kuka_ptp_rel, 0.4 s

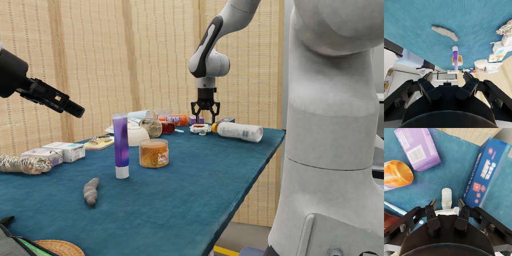R joints -15 34 -9 -111 9 145 -6, 563 -508 40, 0 0 -100, -94 -35 0, 58. L joints 15 22 10 -113 -41 89 -76, 475 293 193, -23 -79 -56, 96 -27 0, 85. Camera -22 675 270, 48 -86 -20, -87 -49 0

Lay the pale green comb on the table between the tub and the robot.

R: PTP_REL {A1 -0.26, A2 1.12, A3 0.30, A4 0.23, A5 0.17, A6 0.93, A7 -0.13}
R: GRIP(58.1)
